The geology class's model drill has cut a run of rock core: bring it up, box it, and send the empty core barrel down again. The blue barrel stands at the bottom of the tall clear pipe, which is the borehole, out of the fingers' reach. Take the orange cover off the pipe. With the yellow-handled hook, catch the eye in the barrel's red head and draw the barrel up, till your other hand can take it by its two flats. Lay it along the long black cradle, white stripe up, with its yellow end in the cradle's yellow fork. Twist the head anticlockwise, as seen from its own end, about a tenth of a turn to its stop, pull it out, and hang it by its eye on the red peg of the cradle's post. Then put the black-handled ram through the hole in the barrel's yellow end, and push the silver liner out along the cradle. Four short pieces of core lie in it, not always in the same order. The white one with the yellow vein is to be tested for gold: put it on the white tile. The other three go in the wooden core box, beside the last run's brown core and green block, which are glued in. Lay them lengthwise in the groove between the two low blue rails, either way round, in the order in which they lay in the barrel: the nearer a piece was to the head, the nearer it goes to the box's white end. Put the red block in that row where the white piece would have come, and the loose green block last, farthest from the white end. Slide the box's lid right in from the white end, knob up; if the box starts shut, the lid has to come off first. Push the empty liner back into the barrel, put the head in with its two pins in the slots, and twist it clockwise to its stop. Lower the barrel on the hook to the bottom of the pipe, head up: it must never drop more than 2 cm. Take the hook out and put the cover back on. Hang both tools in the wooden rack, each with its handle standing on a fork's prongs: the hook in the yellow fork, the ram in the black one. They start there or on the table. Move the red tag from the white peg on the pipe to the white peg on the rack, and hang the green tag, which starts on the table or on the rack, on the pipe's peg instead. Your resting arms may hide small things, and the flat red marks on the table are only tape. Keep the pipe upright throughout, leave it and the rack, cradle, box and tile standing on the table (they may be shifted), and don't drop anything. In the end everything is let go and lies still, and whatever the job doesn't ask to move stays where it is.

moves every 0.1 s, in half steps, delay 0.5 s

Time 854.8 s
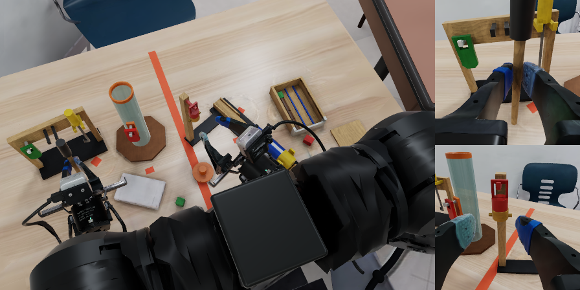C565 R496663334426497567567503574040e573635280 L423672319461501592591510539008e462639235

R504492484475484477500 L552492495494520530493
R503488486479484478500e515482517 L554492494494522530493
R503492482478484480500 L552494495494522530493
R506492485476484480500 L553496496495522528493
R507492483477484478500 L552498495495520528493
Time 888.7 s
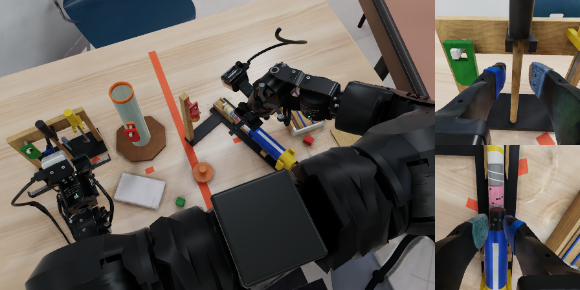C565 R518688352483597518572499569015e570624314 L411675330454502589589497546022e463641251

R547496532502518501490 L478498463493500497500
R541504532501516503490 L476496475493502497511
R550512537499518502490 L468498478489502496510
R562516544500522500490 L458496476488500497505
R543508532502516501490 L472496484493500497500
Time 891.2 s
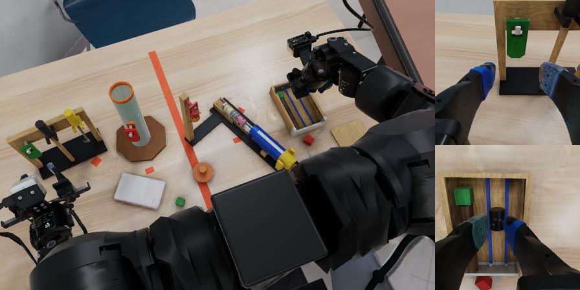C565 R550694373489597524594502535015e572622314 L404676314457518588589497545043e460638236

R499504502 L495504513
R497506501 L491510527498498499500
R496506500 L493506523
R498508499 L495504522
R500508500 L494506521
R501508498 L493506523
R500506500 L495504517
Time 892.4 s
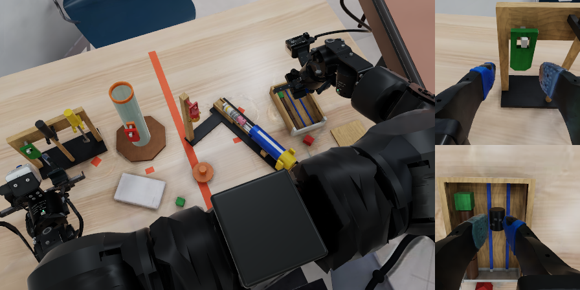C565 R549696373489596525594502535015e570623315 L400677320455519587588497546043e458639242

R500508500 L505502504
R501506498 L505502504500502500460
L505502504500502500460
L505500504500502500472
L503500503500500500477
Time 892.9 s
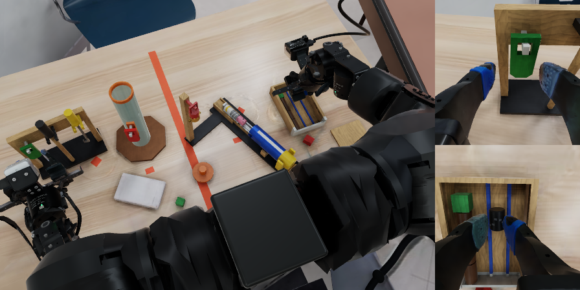C565 R549698374489596525594502535015e569623315 L399677322455519587588497547043e457639245

L501500503500500500477
L502500501500500500477
hold
hold
hold
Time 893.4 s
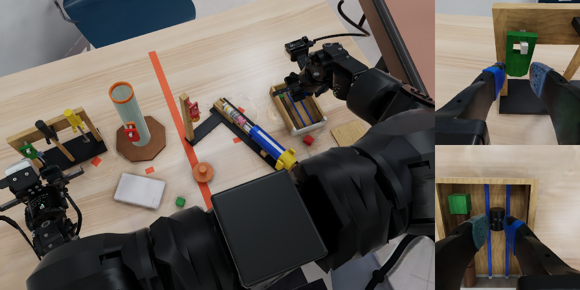C565 R549699373489596525594502535015e568623315 L399677323455519587589497546024e457639245

hold
R500500500498502499506 L495494496
L490486492
R500500500500500500514 L502490484
R501502498500500500505 L510494476
R505492498 L519502463
R508484497 L521502454498500499490
R508460497 L516508455482500491490
R503440497 L509510461469500485490
R503444475496486499507 L506504470468500487490
R504460448493470497507 L506504474468500487490
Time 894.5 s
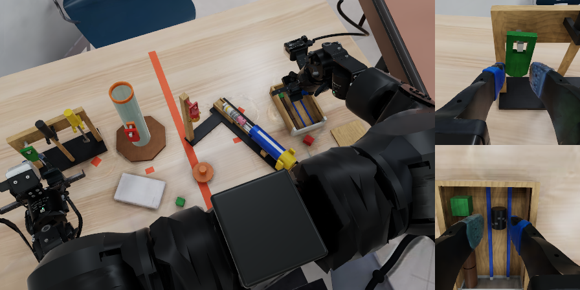C565 R549698374489596525594502535022e568623315 L401676320456519588589498545024e458639241

R505484457494478498500 L505500487482502491490
R504488458495478496507 L503500486481502493490
R507486445493470495506 L507512477468500487490
R513492436491464494506 L508512475466500484490
R512502438490464494500 L507508477467502485490
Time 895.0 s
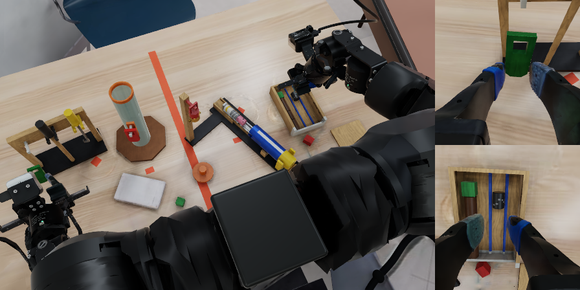C565 R550688370489597522591501541025e576619313 L405680310460543581589498545024e460637231

R509516435490462494500 L507508477467502487490
R511524435490464492500 L507508481467502485490
R511524442492470493500 L507508483467502485490
R508520454493476495500 L507508481468502487490
R505510476496486499500 L509512478467502485490
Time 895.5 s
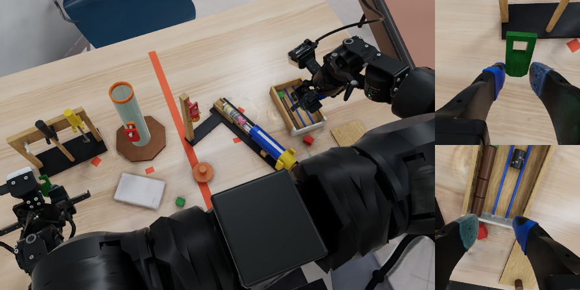C565 R552685358489598514578500562035e585614309 L408684305468568566589499545024e457635229

R501504492 L508514475466502484490
L503514475466500484490
L506514474466500484490
L507512477467502485490
L508512475466502484490
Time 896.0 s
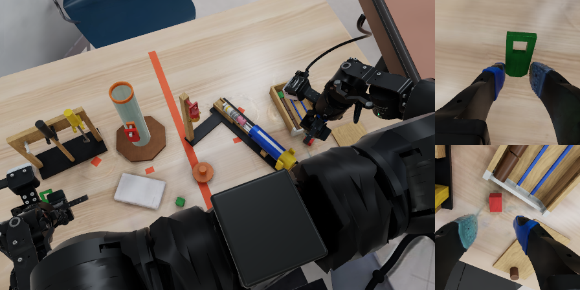C565 R554690345492600504559501581036e588612306 L410688298479589541590501544023e452634231

L508516475466500484490
L509520478466500484490
L507512488480500490490
L504514495489500496490e481488516
L505520493489502496490e481488516
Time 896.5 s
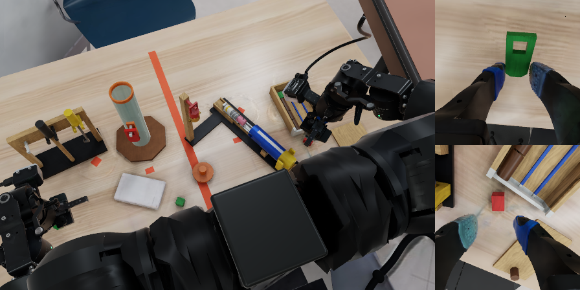C565 R554690345492600504558502581036e588612306 L413692291494599510590501543023e446633239

L496518490488502497490
L494514493491500496490
L500514496493500495490
L503508499
L504510501
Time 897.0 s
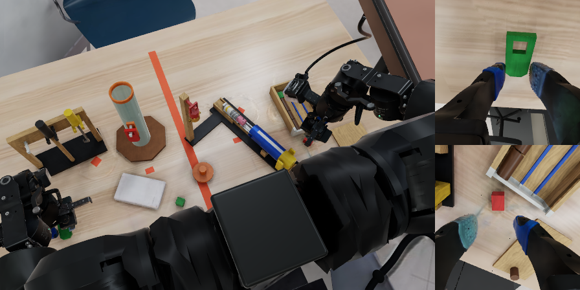C565 R554690345492600504558502581036e588612306 L415697287504599489591501542023e442632246

L501512503e491492505
L502514501e489492506
L494506498
L492500499
hold
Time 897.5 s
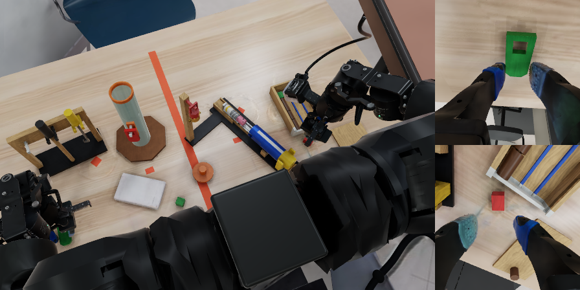C565 R554690345492600504558502581036e588612306 L414699285506598483591502542023e441632249

hold
R500514500
R498530499
R500542496 L500500500500500500514
R499544493 L500500500500500500506
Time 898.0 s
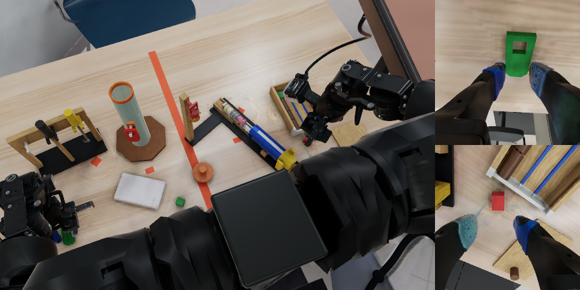C565 R554690345492600504558502581036e588612306 L415702285506598483591501541023e440631250

R501536496 L500500500500500500513
R500530496 L500500500500500500508
R501516498 L500486500500500500505e485488494
R499506497 L500478500e480484490
L496474500
L501478503
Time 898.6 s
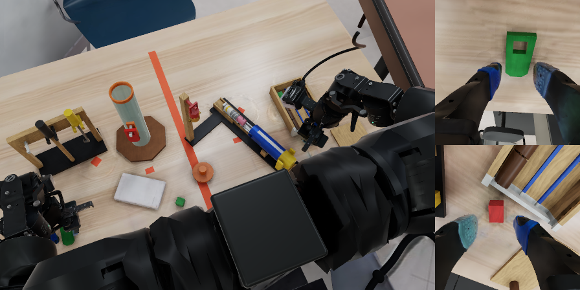C565 R554697345491600505558501582036e586616306 L415702285506598483591501541032e440630250

L501482503
L501486498
L501486498e483484493
L501484498e481480494
L498488499
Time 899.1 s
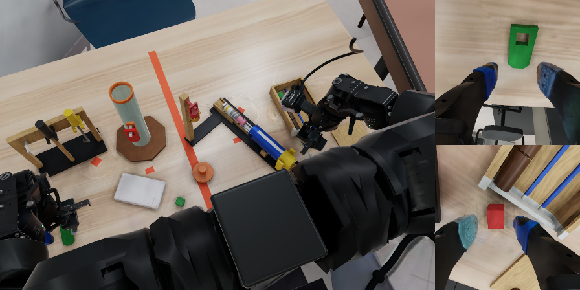C565 R554700345492600504558501582036e584617306 L414699285506598483591502542038e437628249

R500502500500502500465 L500494504
R500502500500502500465 L503498503
R500500500500500500480
R500500500500500500486
R500500500500500500486
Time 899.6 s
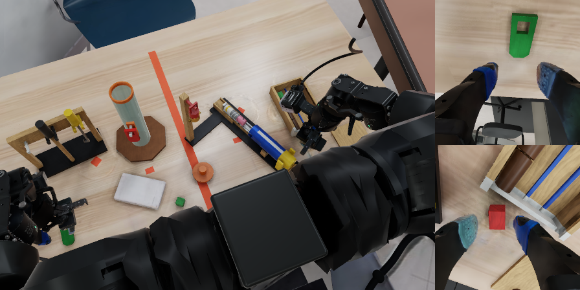C565 R554700345491600504558502582036e584617306 L414695284506598482591502542038e435626247

R500500500500500500486
hold
hold
hold
hold
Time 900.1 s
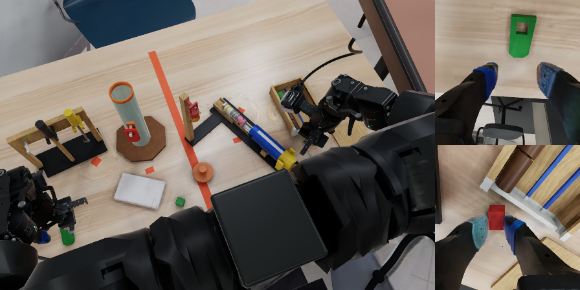C565 R554700345492600504558502581015e584617306 L414694285506598483591502542038e434625247

R501480503
R503460503
R503440510502504501490
R500430517502508501490
R496454526502522501490
R498480532504534500490
R501496529502536501490
R501496529502536501490
R503496531502538501490
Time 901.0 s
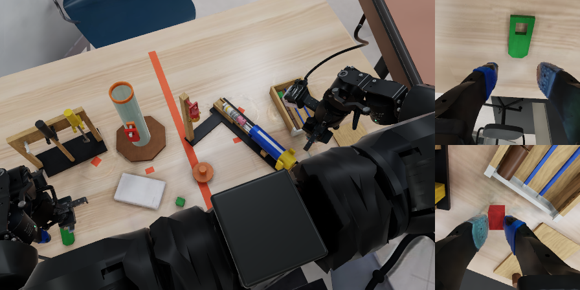C565 R555693344492600502560503580015e587614306 L414694285506598483591502542038e434625247

R501498529502538501490
R504504527502536501490
R501510524500532500490
R501510520500524500490
R499510513501514503490
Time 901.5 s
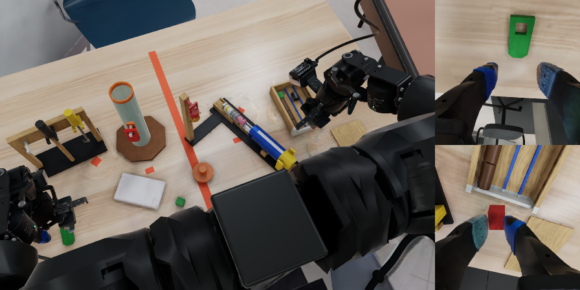C565 R555688350493600506580502560015e586614307 L414694285506598483591502542038e434625247

R503510508502508501490
R502512505
R499514504500504500490
R499514504
R500506504
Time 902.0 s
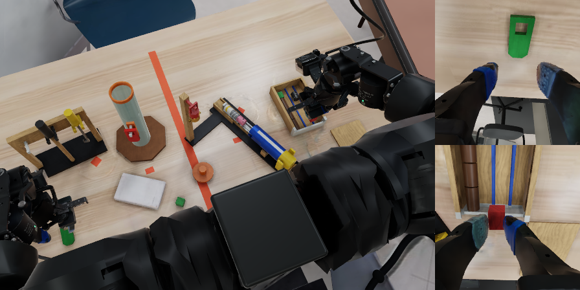C565 R556690355495600508593501538015e582617308 L414694285506598483591502542038e434625247

R500500504
Re498506495
hold
hold
hold
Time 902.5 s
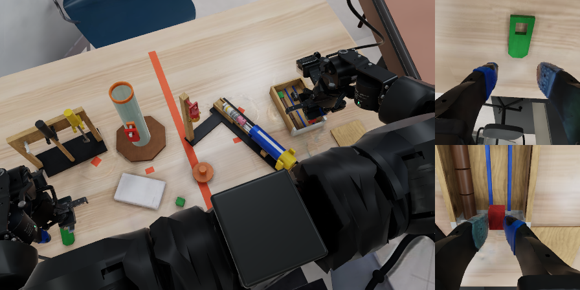C565 R556694355495600508594502534015e581619309 L414694285506598483591502542038e434625247

hold
R502504501
R503508497
R501512496
R498516499
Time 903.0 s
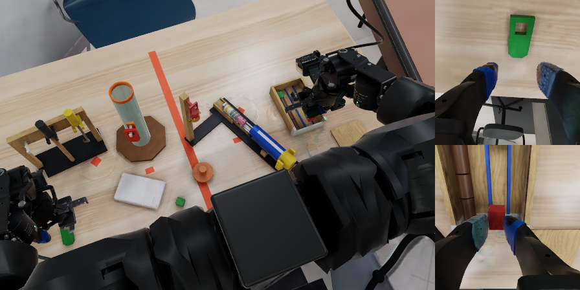C565 R555693357495599509594501534015e580620308 L414694285506598483591502542038e434625247

R497510501
R499510502
R499514502
R498512499
R498508499
R500508500
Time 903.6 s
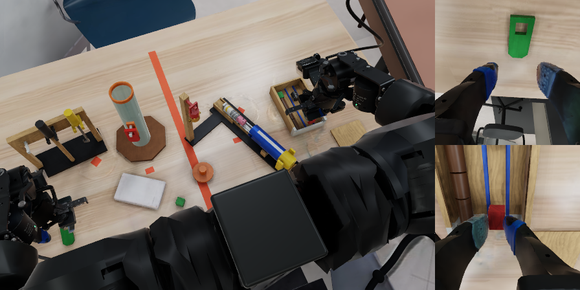C565 R556696356495600508594502534015e579621308 L414694285506598483591502542038e434625247

R498508499
R498504499
hold
hold
hold
